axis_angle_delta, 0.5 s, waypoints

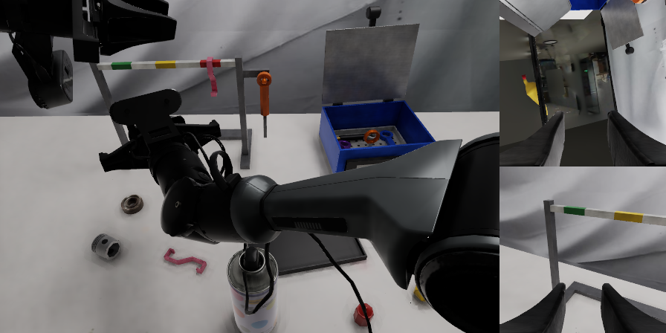R 435 156 189, 89 43 -14, 43 -90 -1, 26. L 379 95 360, 35 -88 -30, 93 33 14, 33. Camera 16 -12 480, 73 4 -68, 1 -100 -5

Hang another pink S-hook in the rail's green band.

right position: -5.9 3.2 -1.6; rotation: -0.27 0.35 0.90 16.5; gripper: 3.1
left position: 0.0 0.0 0.0; rotation: 0.11 -0.75 0.65 0.1; gripper: 3.4
